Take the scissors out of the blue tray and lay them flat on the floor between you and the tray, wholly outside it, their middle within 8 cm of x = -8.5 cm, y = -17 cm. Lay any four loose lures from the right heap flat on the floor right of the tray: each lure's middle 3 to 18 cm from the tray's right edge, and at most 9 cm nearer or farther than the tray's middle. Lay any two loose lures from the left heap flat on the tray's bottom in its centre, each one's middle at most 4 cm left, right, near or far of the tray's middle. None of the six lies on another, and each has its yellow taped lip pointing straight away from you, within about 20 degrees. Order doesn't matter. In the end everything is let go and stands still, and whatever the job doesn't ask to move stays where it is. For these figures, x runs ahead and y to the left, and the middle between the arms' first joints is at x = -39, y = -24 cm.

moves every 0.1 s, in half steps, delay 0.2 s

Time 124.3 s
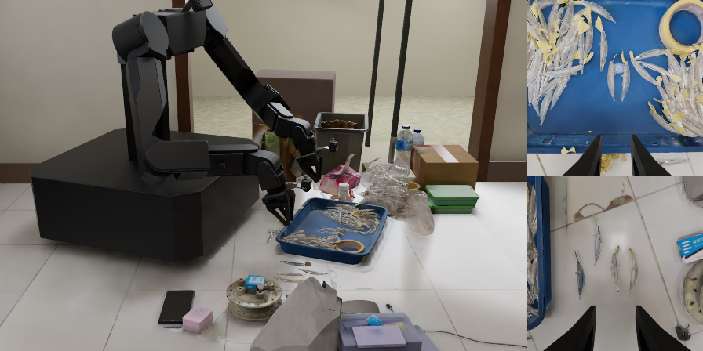C520 R518679631533594489466501406030e433623609 L546677710533593483465496406022e506620786

hold
hold
hold
hold
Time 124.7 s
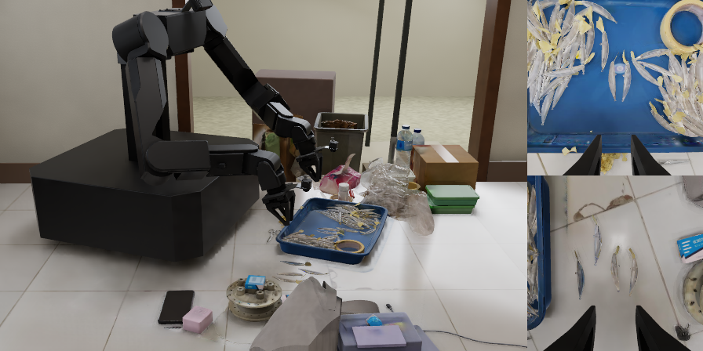C520 R518679631533594489466501406030e433623609 L546677710533593483465496406022e505620786

hold
hold
hold
hold
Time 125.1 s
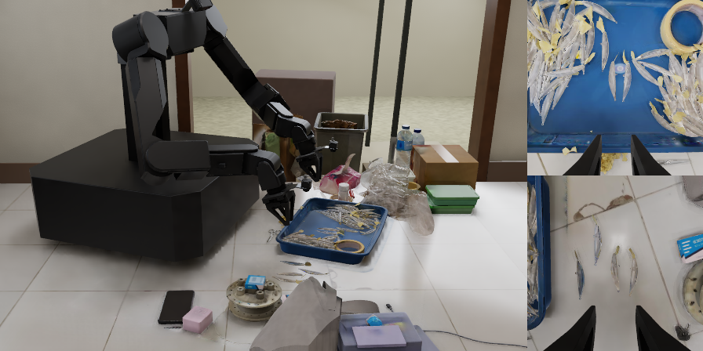C520 R518679631533594489466501406030e433623609 L546677710533593483466496406022e505620786

hold
hold
hold
hold
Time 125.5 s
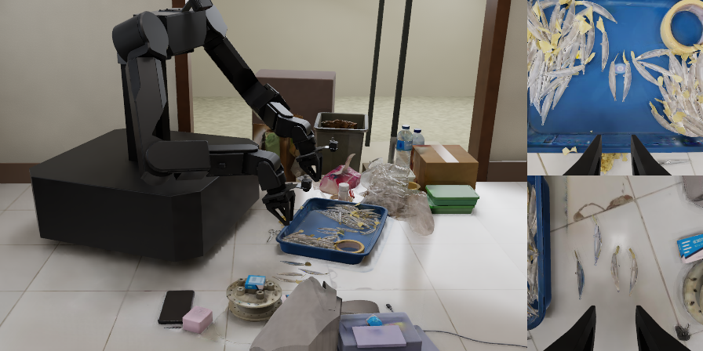C520 R518679631533594489466501406030e433623609 L546677710533593483466496406022e505620786

done
